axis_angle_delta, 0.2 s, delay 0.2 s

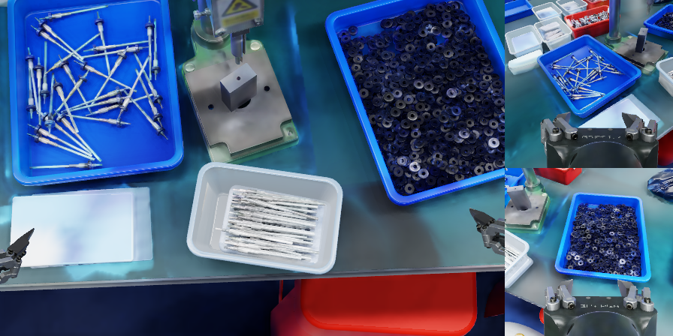R 364 -310 133, 56 23 -80, 39 -92 0, 71. L 347 284 147, 66 -28 -70, -47 -87 -10, 83. Camera 125 -11 1015, 30 0 -95, -1 -100 0

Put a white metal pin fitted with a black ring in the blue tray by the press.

right position: 5.0 0.8 -1.6; rotation: -0.48 0.80 0.36 13.2; gripper: 4.8
left position: 2.8 -4.5 -0.9; rotation: 0.51 0.33 -0.80 13.9; gripper: 6.7
